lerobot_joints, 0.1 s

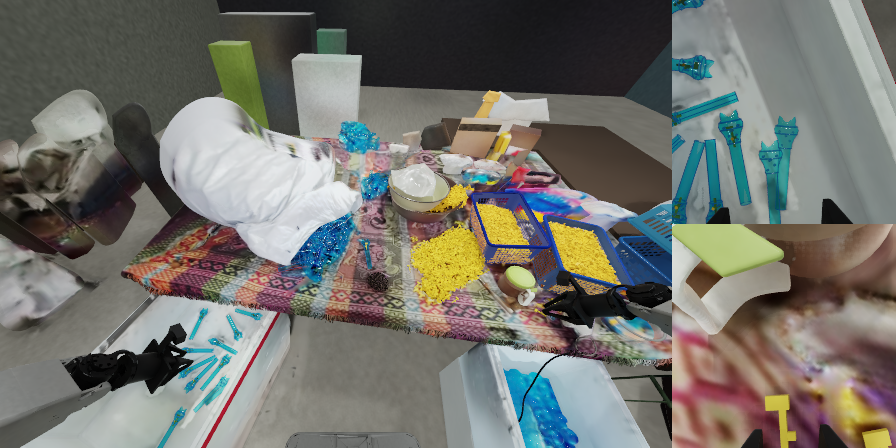R joints -26 -86 62 81 -54 -14 43, 453 -591 28, 29 40 -87, 64 -76 -14, 21. L joints 30 96 -83 -109 56 8 12, 326 481 1, 35 -31 -88, -66 -75 0, 35. Torso joints -371. Base. Camera 161 59 715, 69 0 -72, 0 -100 0
{"right_j1.pos": -25.7, "right_j2.pos": -85.7, "right_j3.pos": 62.1, "right_j4.pos": 81.1, "right_j5.pos": -53.9, "right_j6.pos": -14.2, "right_j7.pos": 42.9, "right_grip.pos": 23, "left_j1.pos": 29.6, "left_j2.pos": 96.1, "left_j3.pos": -83.1, "left_j4.pos": -108.9, "left_j5.pos": 55.7, "left_j6.pos": 8.2, "left_j7.pos": 12.4, "left_grip.pos": 38, "t1.pos": -371.0, "forward.pos": 0.0, "left.pos": 0.0, "turn_left.pos": 0.0}

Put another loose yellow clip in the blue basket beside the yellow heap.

{"right_j1.pos": -25.7, "right_j2.pos": -85.6, "right_j3.pos": 62.1, "right_j4.pos": 80.9, "right_j5.pos": -53.2, "right_j6.pos": -14.1, "right_j7.pos": 43.4, "right_grip.pos": 24, "left_j1.pos": 29.6, "left_j2.pos": 96.1, "left_j3.pos": -83.1, "left_j4.pos": -108.9, "left_j5.pos": 55.7, "left_j6.pos": 8.2, "left_j7.pos": 12.4, "left_grip.pos": 39, "t1.pos": -371.0, "forward.pos": 0.0, "left.pos": 0.0, "turn_left.pos": 0.0}
